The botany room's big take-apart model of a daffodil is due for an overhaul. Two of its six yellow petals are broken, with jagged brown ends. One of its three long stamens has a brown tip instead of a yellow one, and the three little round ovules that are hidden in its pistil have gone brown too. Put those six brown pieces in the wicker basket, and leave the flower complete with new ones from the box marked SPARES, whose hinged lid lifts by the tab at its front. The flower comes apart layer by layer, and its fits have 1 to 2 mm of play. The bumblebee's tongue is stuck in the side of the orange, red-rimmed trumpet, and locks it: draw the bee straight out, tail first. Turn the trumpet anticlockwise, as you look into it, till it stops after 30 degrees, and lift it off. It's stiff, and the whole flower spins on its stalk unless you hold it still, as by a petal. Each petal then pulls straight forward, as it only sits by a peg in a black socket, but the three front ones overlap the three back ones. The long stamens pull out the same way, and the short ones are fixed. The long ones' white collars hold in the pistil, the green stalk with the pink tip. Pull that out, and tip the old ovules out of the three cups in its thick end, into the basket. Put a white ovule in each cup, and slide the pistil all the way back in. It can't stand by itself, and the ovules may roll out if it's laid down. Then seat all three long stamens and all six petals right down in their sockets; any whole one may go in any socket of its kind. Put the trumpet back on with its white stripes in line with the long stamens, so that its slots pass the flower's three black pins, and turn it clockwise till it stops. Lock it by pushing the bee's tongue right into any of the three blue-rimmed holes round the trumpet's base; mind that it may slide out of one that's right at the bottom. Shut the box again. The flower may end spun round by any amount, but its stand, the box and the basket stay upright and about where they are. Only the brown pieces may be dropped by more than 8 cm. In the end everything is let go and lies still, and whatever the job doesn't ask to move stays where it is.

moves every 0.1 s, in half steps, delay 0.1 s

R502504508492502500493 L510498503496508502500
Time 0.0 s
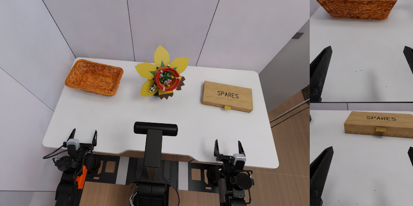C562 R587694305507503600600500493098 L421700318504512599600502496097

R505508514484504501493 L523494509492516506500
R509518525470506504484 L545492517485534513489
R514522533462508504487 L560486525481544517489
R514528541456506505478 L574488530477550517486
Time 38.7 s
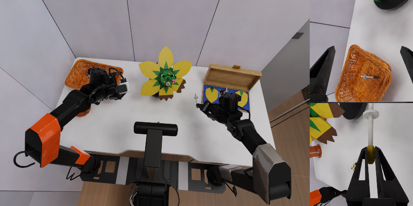C562 R554685344453561563573568489010 L467669365542559569518569430089

R486584509533460450491
R481586515533458446491
R473594522531460442491
R467602524526464438491
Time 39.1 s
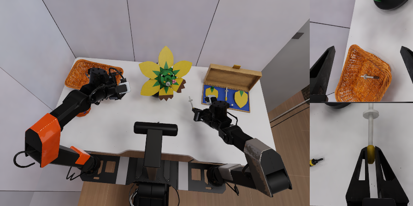C562 R552699347459560568591532526010 L467669365542559569518569430089

R471600518515476451491
R477594511504486468491
R486574505499492482491
R492558500496498494491
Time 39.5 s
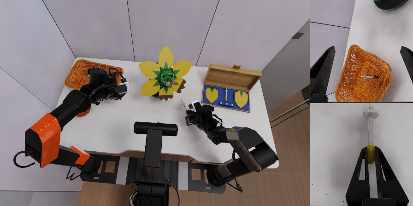C562 R548715350467562571591501542010 L467669365542559569518569430089

R498534498
R498516498
R498504500
hold
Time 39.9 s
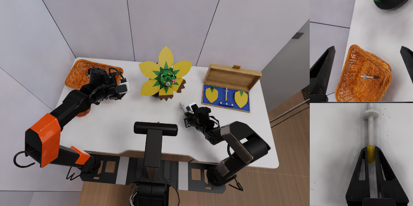C562 R547721350468564569591500542010 L467669365542559569518569430089

hold
hold
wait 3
R498500500500500500514
R498500500500500500512
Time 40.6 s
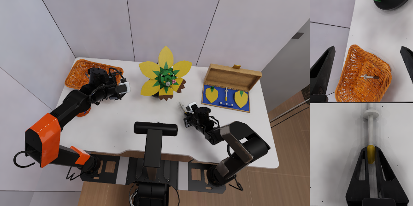C562 R547721350468564570591500542011 L467669365542559569518569430089

R500500500500500500508
hold
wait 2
R502484496
R504468494
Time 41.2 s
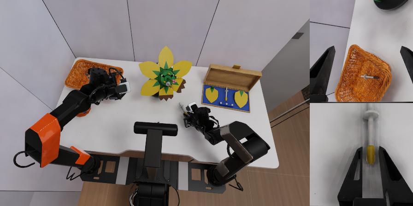C562 R547721350468565569591500542021 L467669365542559569518569430089

R504438500506496506500
R503414510513494511500
R504392534523492517500
R501378552529488522500
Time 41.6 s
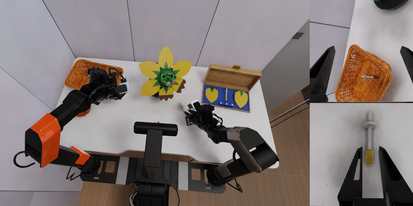C562 R547710351463561570589502545021 L467669365542559569518569430089

R502376562533484522489
R502380562533482520489
R494386568531480518490
R484390575531478516495
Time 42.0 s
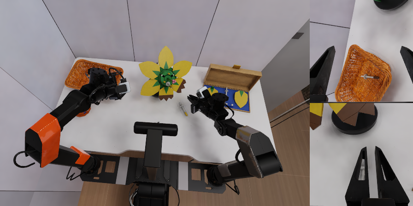C562 R546687362445538574581505558009 L467669365542559569518569430089

R480422573525482513494
R480452569518486507500
R479498559508492502500
R483528553504496500500
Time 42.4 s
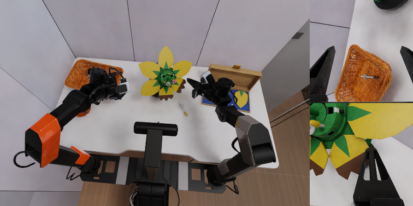C562 R541670374434520572574500568000 L467669365542559569518569430089

R487546523
R492548500
R488550467
R481548447
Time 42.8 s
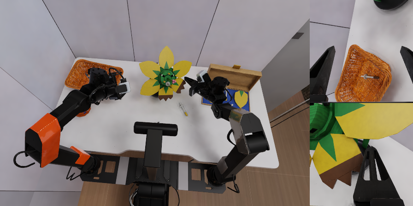C562 R540677378433519572573500568000 L467669365542559569518569430089

R466552436
R458542436
R446534439
R439530443
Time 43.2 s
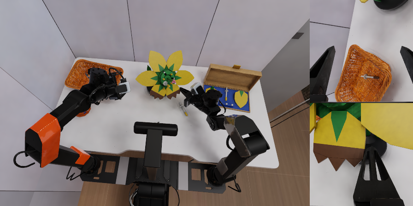C562 R533686368434520572573500568000 L467669365542559569518569430089

R429520452
R423514458
R436508470
R451504479
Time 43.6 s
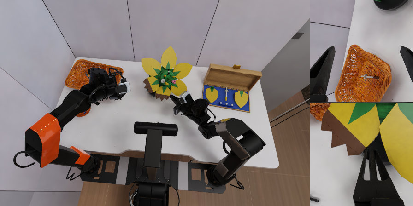C562 R521689359433520572573499568000 L467669365542559569518569430089

R481492485
R501482484
R518470471
R526452456
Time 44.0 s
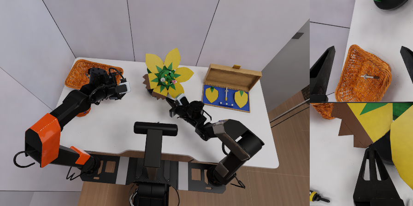C562 R517689356433522571572500569000 L467669365542559569518569430089

R522454459
R516460469
R509478483
R504490492
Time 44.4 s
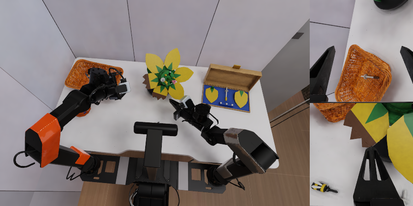C562 R521682350432520571572500569000 L467669365542559569518569430089

R502498496
R500502496
hold
hold
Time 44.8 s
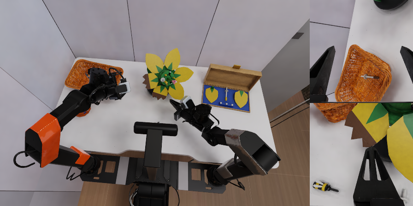C562 R521682350432520571572500569000 L467669365542559569518569430089

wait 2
R516500503504502498514 L516498497
R530500506506502496513 L530498496
R549496509510502493535 L568492492498504500500
R557492513514502493527 L596492490496506500500
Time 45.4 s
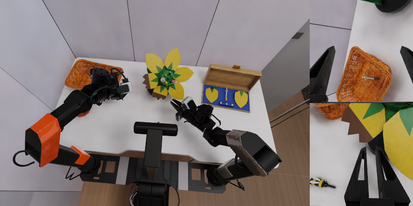C562 R524683350433521571572497569018 L471667365542558570519570431089

R567494514516504493539 L616498493498506502500
R571496516514506491527 L616508499500502504500
R577498518513508489535 L592516501
R581496519515508489524 L566520502500502504500
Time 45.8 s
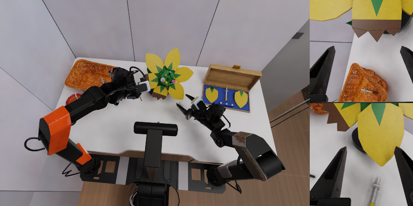C562 R537683352435518574573486567068 L489664364542557571519570432089

R591500521517512485515 L532516504
R600502524517514483505 L516510501
R577502518513510487500 L504504502
R553500513510508491500
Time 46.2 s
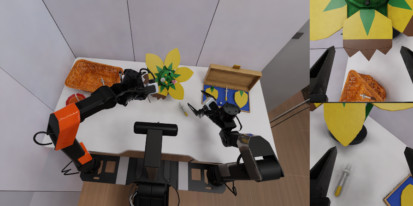C562 R552683355441517579574474562088 L495667364541558570517571431089

R524500507504504496500
R510500503
R502498502
hold
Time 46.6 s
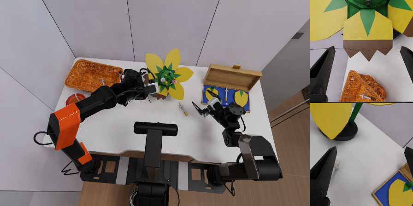C562 R558683356444516581575469558088 L495666364541558570518571431089

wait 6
L507508510
L511516519
L511524525496502502500
L512526527
L505518520
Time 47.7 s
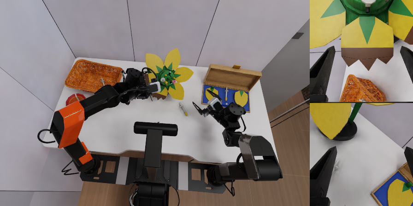C562 R558682357444515581575468558088 L497669367543558569518570431089

L503510510
L498502504500500500471
L498500504500500500471
L498500502500500500484
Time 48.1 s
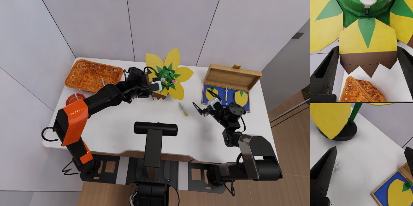C562 R558682357444515581575468558088 L498671368542559569517569430075

L496500502500500500487
L498500502500500500487
L498498502500500500487
L498494496502502496490
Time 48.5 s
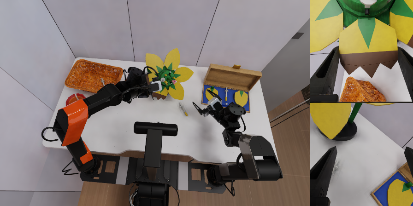C562 R558682357444515581575468558088 L498671368542559569517569430074

L497488490504506494490
L501480484504506494490
L505472476502504494490
L503476482
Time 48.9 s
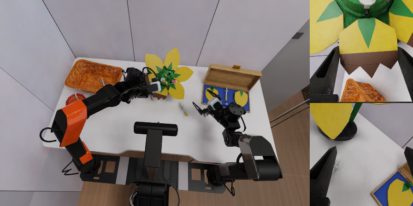C562 R558682357444515581575468558088 L498670368545557568517570430074

L499484488
L498490494
L500490494
L500490496
L500490496
L498492496
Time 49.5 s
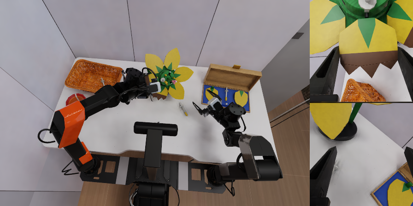C562 R558682357444515581575468558088 L499668366546557568517570430074

L498494498
hold
hold
L502504500
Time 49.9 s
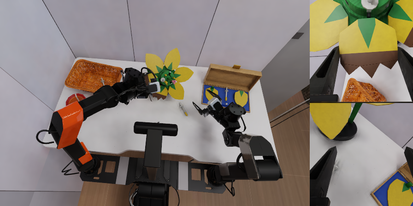C562 R558682357444515581575468558088 L498667366547556569518570431074

L502504500
L502504500
hold
R488500503 L503492490
R474500503 L505480480
R438502508500496500500 L481472475494502494490
R410502511 L452468475489502489490
R397504512 L415458477487496483490
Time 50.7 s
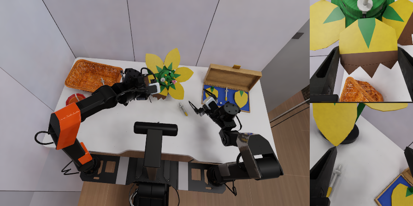C562 R551682358445515582575467557088 L497665362548558566518567428074

R394506510 L392452476487490481490
R420506507 L371460483481474481490
R446506505 L359468492477462481490
R474506503 L363502520471448486490
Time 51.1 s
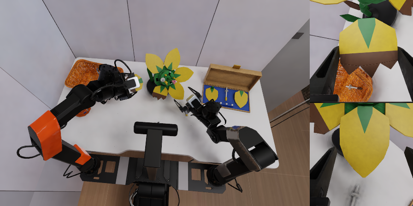C562 R536682360443515581574467558088 L481660358550561562530555422074

R488504501 L372528543465438490490
R496502500 L389560562461436490490
L400578576459436490490
L409590583461438488490
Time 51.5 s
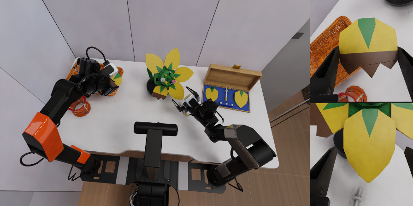C562 R533683360443516581574467559088 L456663364532570564564534431074

L415594587463438486490
L417596587465436486490
L417598587469436486490
L430592576475448487490
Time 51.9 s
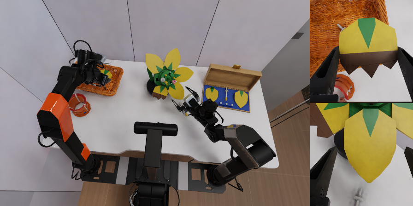C562 R533683360443516581574468559088 L438679381512582555594509466074

L442586565479456489490
L462594542486472495490
L477608523492486498490
L492594502492494498490
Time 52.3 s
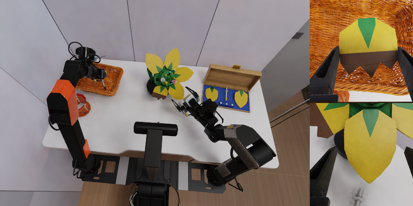C562 R533683360443516581574468559088 L429695392504587550600500491074

L496568496
L498532500
L498512500
hold
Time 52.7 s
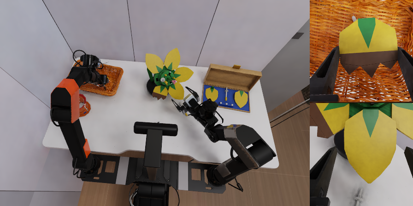C562 R533683360443516581574468559088 L428706392504588547600500493074

hold
hold
R493502510 L498500498500500500520
R485504521 L498500498500500500520
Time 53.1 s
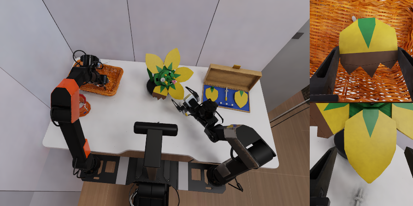C562 R532683360443515581574468559088 L428706392503588547600500493077

R482508527 L498484498500500500513
R482510527 L498470496
R487510517 L498442496
R494508506 L500424492
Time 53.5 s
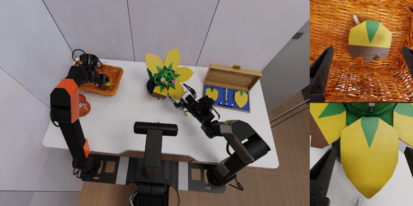C562 R530683365443515581575468558088 L428705392503589546600500493092

R498506500500502500472 L500430496
R500500500500502500472 L500448498
R504496494502498502484 L510468493504494494500
R507492488504496504487 L521478489503486488500
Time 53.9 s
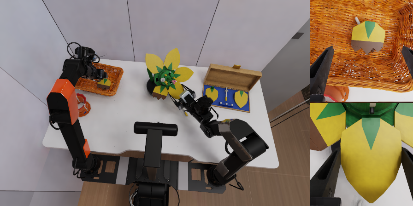C562 R529683366444514582575468557074 L428692391503588547600500493092

R509488481504498504487 L542470472506470474495
R509484477504498502487 L562456460510458461495
R507488482 L577438449513454449480
R506496492 L583428445515450443482
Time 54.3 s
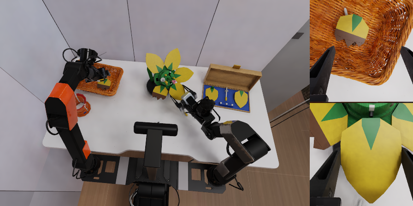C562 R530681363442511581575468558074 L433689387507586550597482518088

R504500498 L585426441515454439473
R504502498 L583424441514458437481
R504502498 L579424439510462433472
L579426441508466431481
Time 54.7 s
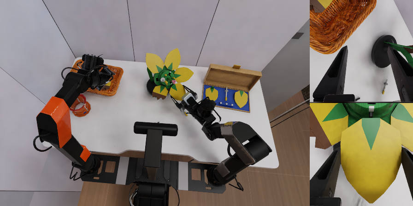C562 R530681363442511581575468558074 L449677378521576561565442549054

L575428442502470428478
L575430440500474426487
L567434444496478432492
L559440447494484436500
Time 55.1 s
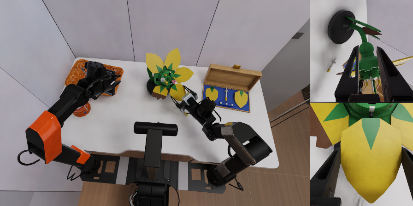C562 R530681362442511581575468558074 L464665369539560570512421561023

L542454462495490454500
L526470470498496472500
L515484485499500488500
L506494492
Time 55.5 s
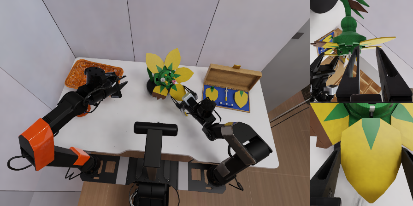C562 R530681362442511581575468558074 L473656361550547572479426563021

L502498496
L502498498
L502498498
L502498498
L502498498
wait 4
R503490490 L514500497
R509480479498500500490 L530502494
R526490468488502505490 L566502490498500498500
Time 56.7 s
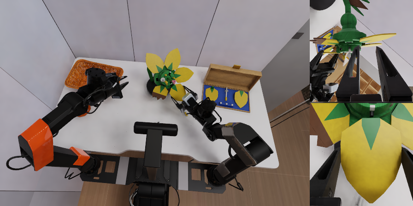C562 R531681361442513580574468559074 L474655360551546572478426563021

R542494464482504509490 L595506486
R562510456474510507490 L623510481498502498500
R571518452470514508490 L635516480498500498500
R581524451468520504490 L635518480500498498500
